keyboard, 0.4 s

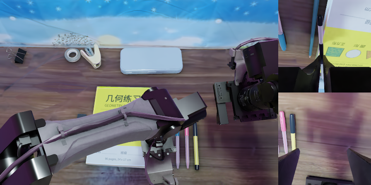R 253 619 215, -5 96 27, 99 2 11, 87. L 32 664 189, -2 100 0, -99 -2 -15, 4. Camera 725, 0 91 42, 100 0 0

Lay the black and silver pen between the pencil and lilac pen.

R> d29 r3 w4 e5 L> d24 f14 s10 e5 x4
